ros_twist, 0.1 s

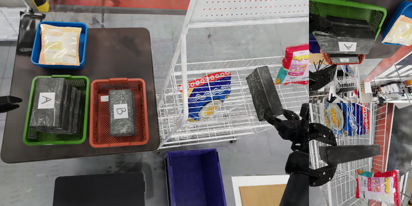R 382 -798 118, 71 -15 -68, -4 -99 16, 53. L 441 213 104, 28 -78 -56, 0 -59 81, 73. Camera 171 -218 867, 32 -10 -94, -5 -99 9

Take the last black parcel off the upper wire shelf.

right_twist: {linear: {x: -0.028, y: 0.090, z: 0.112}, angular: {x: -0.43, y: -0.29, z: 0.41}}
right_gripper: {position: 0.011}
left_twist: {linear: {x: 0.002, y: -0.014, z: 0.006}, angular: {x: 0.00, y: -0.06, z: 0.09}}
left_gripper: {position: 0.079}
